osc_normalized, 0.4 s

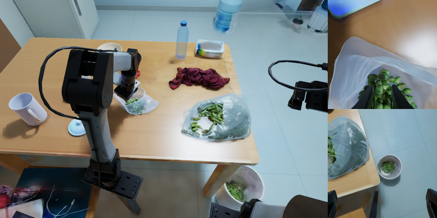R 274 -280 318, 47 -2 -88, 0 -100 2, 98. L 340 329 53, 8 26 -96, 98 -19 3, 20. Camera -124 -6 698, 57 19 -80, 32 -95 0

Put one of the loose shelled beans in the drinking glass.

[0.000, 0.000, 0.000, 0.000, 0.000, 0.000, -1.00, -0.010, 0.021, -0.094, 0.000, 0.000, 0.000, 0.58]
